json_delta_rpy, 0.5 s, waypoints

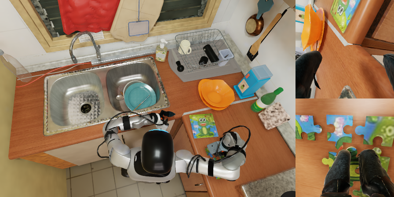R 82 -361 50, -27 6 -96, 93 29 -25, 12. L 256 -99 68, 22 -87 -45, -47 30 -83, 70. Camera -118 26 1010, 47 2 -88, 7 -100 2

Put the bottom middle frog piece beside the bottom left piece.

{"right": {"position": {"x": -57.0, "y": -28.0, "z": 1.3}, "rotation": {"roll": 2.2, "pitch": 7.1, "yaw": 1.3}, "grip": 0.07}, "left": {"position": {"x": -0.2, "y": 0.0, "z": -0.2}}}
